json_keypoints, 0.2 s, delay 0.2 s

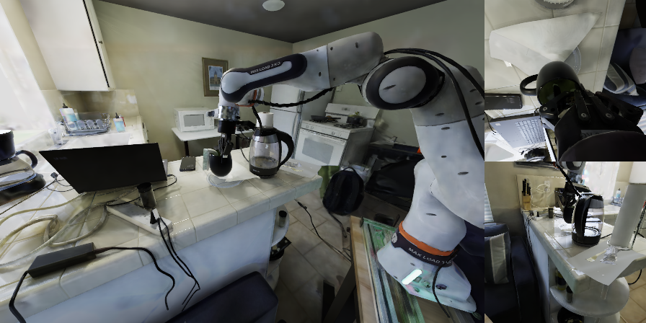R 694 90 128, -4 26 -97, -80 57 19, 7. Camera 321 586 407, 45 -79 -42, -86 -50 2
{"arm": {"points": [698.8, 58.8, 243.8, 704.7, 81.8, 125.4, 683.0, 97.4, 130.5]}}

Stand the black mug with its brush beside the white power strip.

{"arm": {"points": [696.4, 60.9, 254.1, 699.7, 84.5, 136.0, 683.9, 96.3, 139.6]}}
